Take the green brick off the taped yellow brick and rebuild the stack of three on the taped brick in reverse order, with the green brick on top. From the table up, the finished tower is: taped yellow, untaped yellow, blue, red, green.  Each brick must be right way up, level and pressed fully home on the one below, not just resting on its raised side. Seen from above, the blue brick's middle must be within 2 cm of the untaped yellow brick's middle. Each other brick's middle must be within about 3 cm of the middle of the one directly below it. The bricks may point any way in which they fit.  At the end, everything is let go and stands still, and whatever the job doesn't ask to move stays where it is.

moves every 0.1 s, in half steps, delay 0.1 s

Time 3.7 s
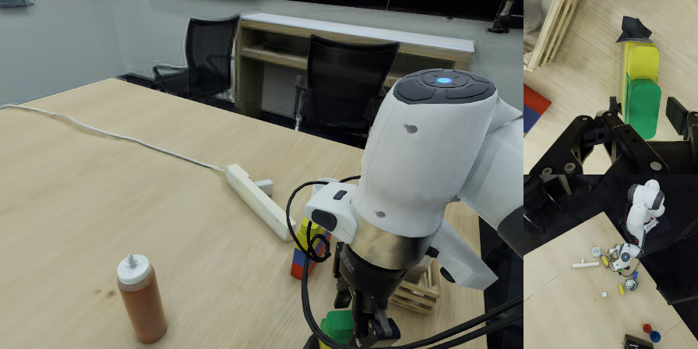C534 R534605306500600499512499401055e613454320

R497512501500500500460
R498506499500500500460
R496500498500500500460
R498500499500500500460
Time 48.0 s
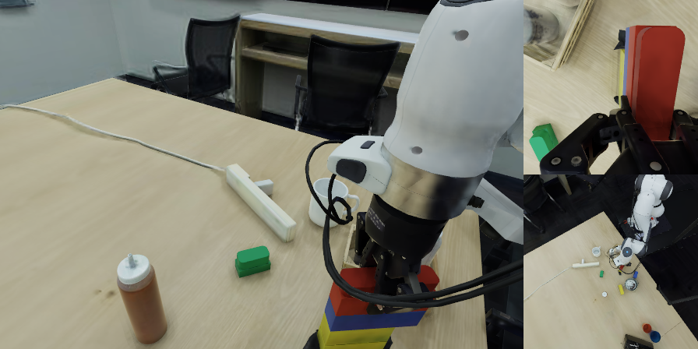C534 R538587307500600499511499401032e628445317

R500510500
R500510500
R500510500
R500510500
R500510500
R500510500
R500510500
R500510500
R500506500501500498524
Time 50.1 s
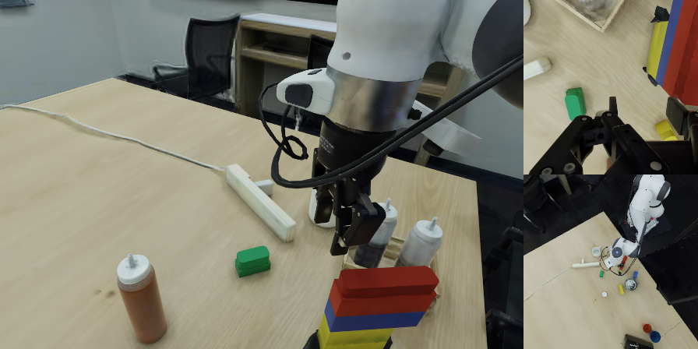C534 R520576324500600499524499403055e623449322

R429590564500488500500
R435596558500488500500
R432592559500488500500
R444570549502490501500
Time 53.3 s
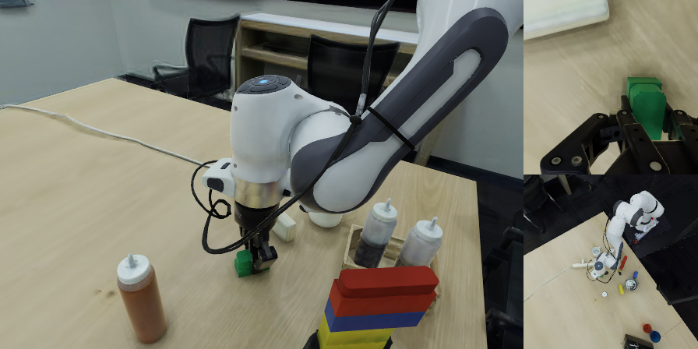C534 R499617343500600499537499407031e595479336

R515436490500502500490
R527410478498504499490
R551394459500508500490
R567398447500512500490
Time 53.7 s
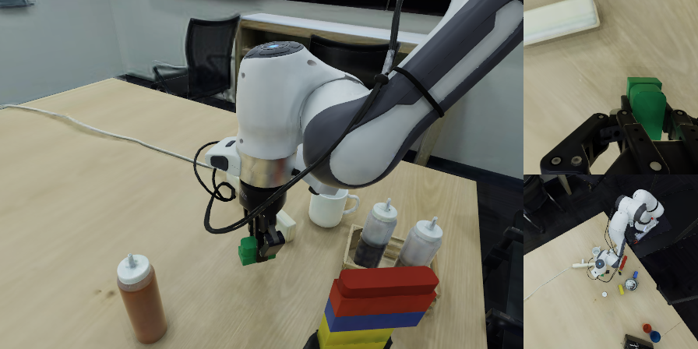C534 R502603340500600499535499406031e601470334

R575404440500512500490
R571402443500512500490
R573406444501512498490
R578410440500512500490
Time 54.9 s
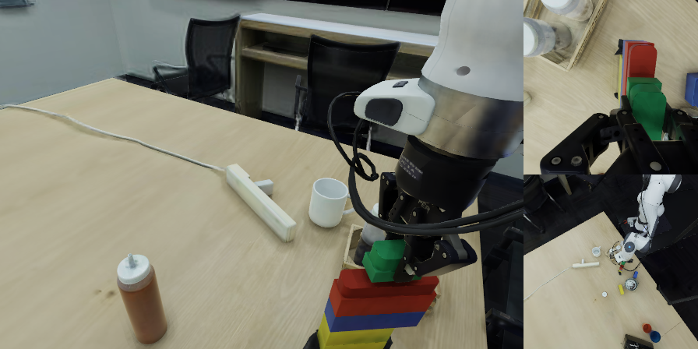C534 R542571307501600500512500401031e642440311

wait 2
R498504499
R500512500
R500520500
R498522499
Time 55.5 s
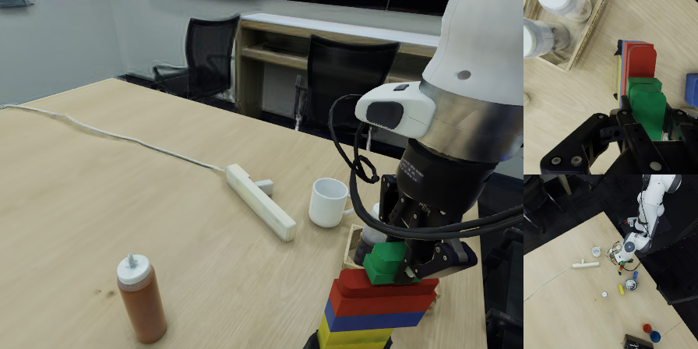C534 R542573307500600500512500401031e641441312

R497520501
R497518501
R500520500
R500522500
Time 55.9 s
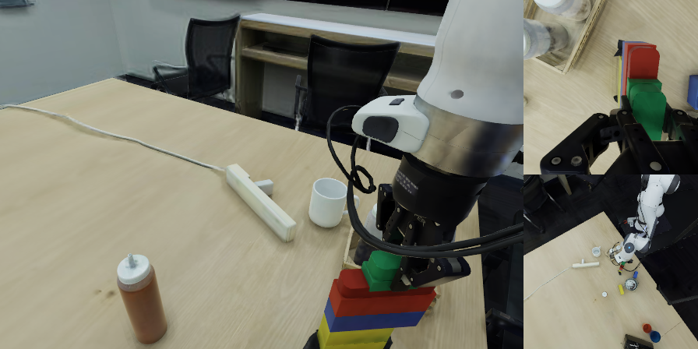C534 R542576307500600500512500401031e639441313

R499516502
R499512502
R499512502
R500514500
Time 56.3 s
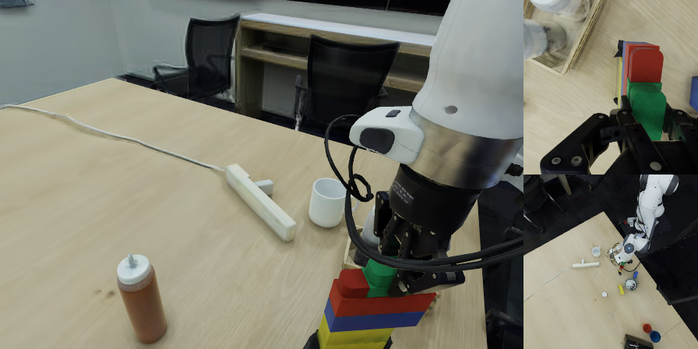C534 R542579307500600500512500401031e637442313

R498510499
R498510499
R500510500
R500510500
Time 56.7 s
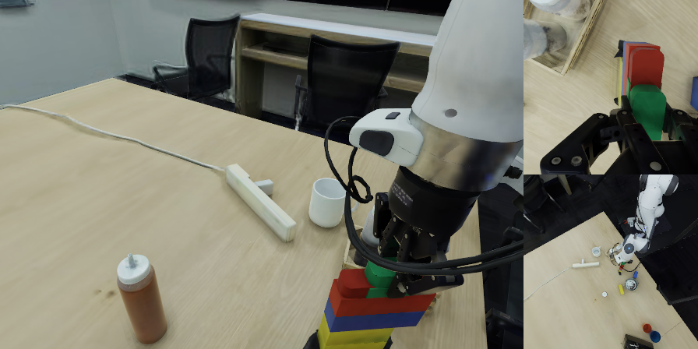C534 R542579307500600500512500401031e637442313

R500510500
R500510500
R500510500
R500510500
R500506500500502500524
R500502500500502500524
R500492500500500500540
R498482499499500502540
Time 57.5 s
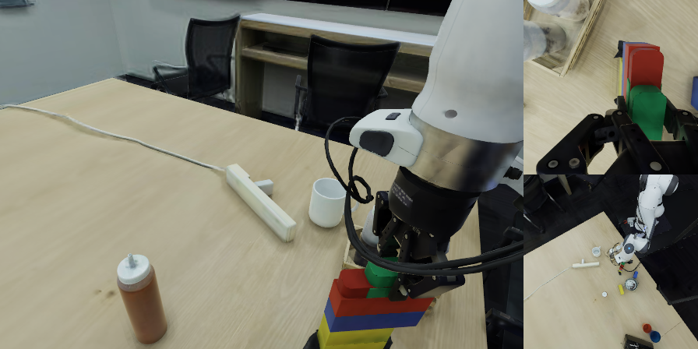C534 R542579307500600500511500401048e638441313

R500462500500500500540
R503452499499498497530
R501430498499498497521
R501416498498500499511
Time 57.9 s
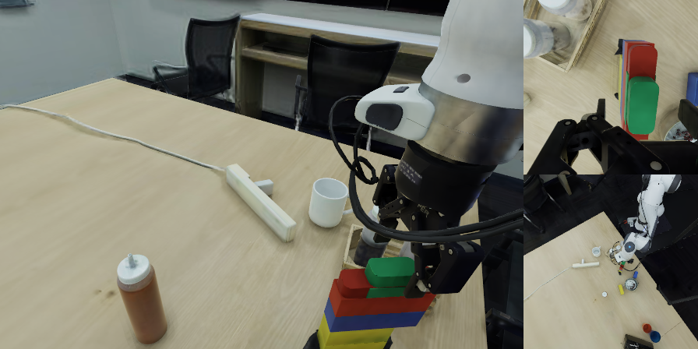C534 R542571307500600500512500401081e642440311

R503420499
R504436500
R500464500
R500478500
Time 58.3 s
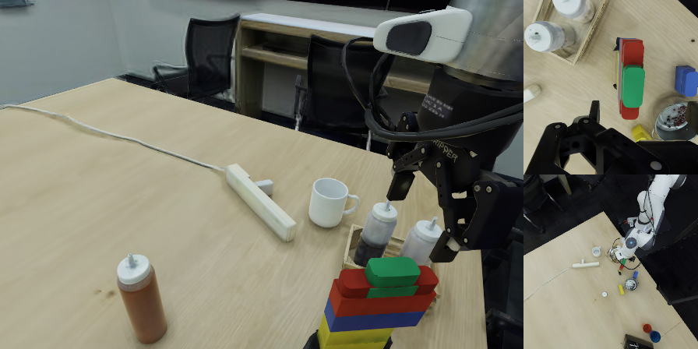C534 R542555307500600499511499401088e651439308

R501492498
hold
hold
hold
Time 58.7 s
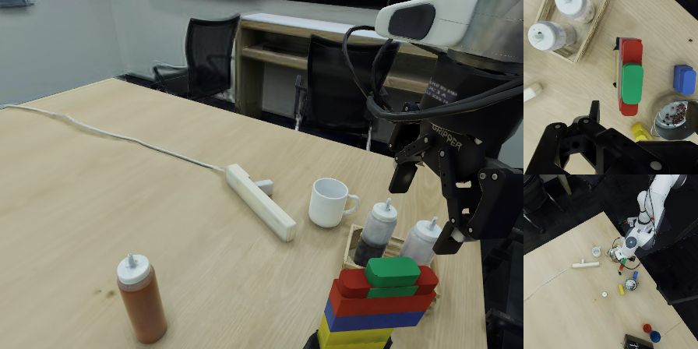C534 R542554307500600499511499401088e652439308

hold
hold
hold
hold
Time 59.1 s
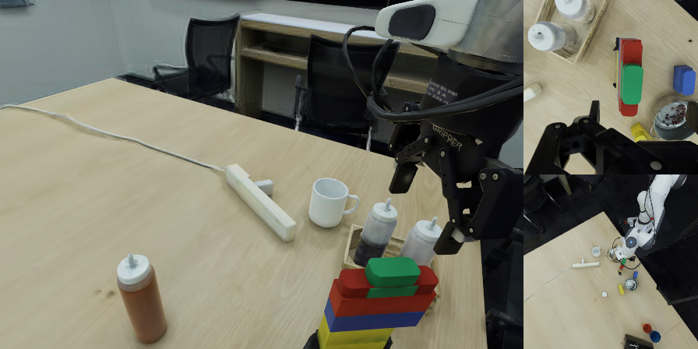C534 R542554307500600499511499401088e652439308

hold
hold
hold
hold
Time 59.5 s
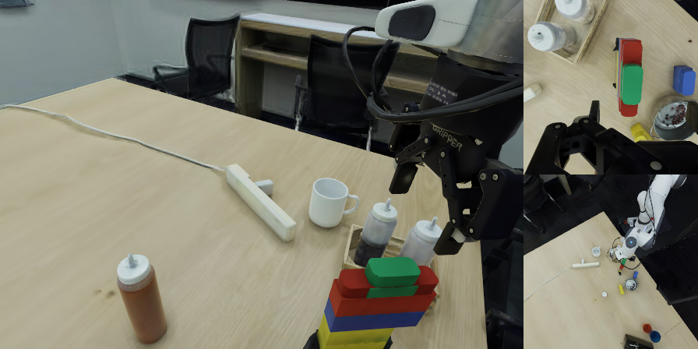C534 R542554307500600499511499401088e652439308

hold
hold
hold
hold
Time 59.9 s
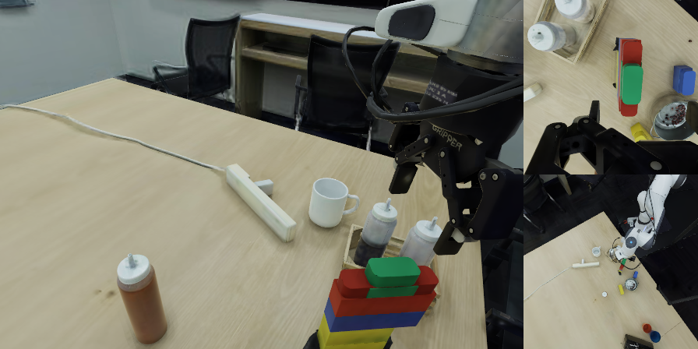C534 R542554307500600499511499401088e652439308

done
